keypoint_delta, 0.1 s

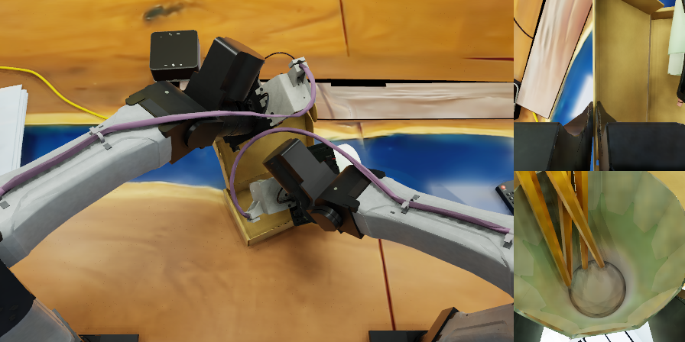R 139 622 324, 5 77 63, -29 -59 75, 82. L -5 539 375, 47 71 53, 39 36 -84, 2. Camera 729, 1 89 46, 100 -1 0

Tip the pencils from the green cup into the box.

R490502495513491510509496499 L500500500499499504502502496
